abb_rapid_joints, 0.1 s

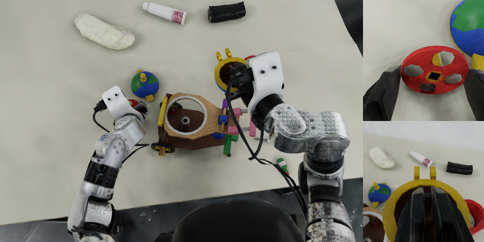R joints -58 -32 -3 -25 95 75 -59, 368 -92 241, 92 26 -29, 28 -96 1, 8. L joints -54 35 -24 20 -89 32 55, 411 150 23, 67 8 -74, 34 -92 21, 60. Camera 94 49 686, 37 -5 -93, -13 -99 0
T_ROB_R: MoveAbsJ [-57.8,-31.7,-3.3,-25.0,95.0,75.5,-59.3], vmax, fine, tool0;
T_ROB_R: g_MoveTo 7.9;
T_ROB_L: MoveAbsJ [-53.7,34.6,-23.5,19.9,-88.8,32.0,55.2], vmax, fine, tool0;
T_ROB_L: g_MoveTo 60.3;

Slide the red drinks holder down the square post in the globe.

T_ROB_R: MoveAbsJ [-60.6,-25.2,3.3,-26.4,99.5,70.6,-72.7], vmax, fine, tool0;
T_ROB_R: g_MoveTo 0.0;
T_ROB_L: g_MoveTo 19.5;
